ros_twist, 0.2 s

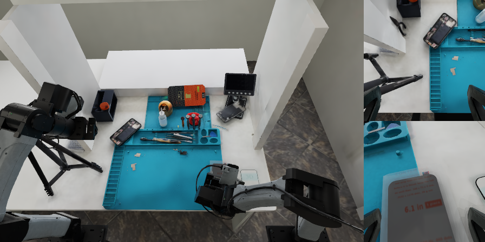R 219 -151 25, 80 -12 -59, -23 -97 -10, 97. L 273 343 296, 44 2 -90, 0 -100 -3, 98. Camera -117 -12 907, 57 3 -82, 1 -100 -3

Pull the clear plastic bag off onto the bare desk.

right_twist: {linear: {x: 0.002, y: 0.019, z: -0.002}, angular: {x: 0.02, y: 0.02, z: 0.11}}
right_gripper: {position: 0.098}
left_twist: {linear: {x: 0.000, y: 0.000, z: 0.000}, angular: {x: 0.00, y: 0.00, z: 0.00}}
left_gripper: {position: 0.098}
